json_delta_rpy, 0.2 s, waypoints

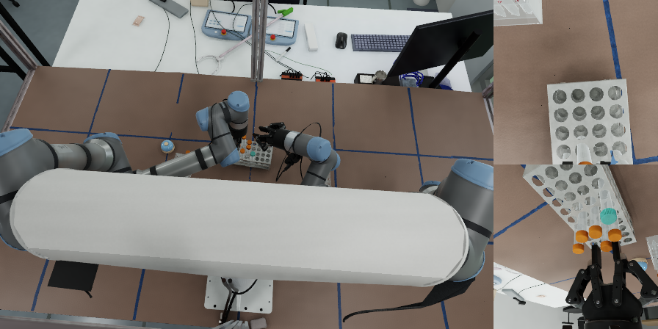R 504 -32 271, 48 69 -54, -82 58 0, 36. L 520 55 133, -2 3 -100, 98 -18 -3, 29. Camera -151 -27 1394, 42 3 -91, 7 -100 0

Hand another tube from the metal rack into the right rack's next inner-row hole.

{"right": {"grip": 0.40}, "left": {"position": {"x": -1.5, "y": 0.1, "z": -2.7}, "rotation": {"roll": 0.1, "pitch": 0.0, "yaw": 0.0}}}
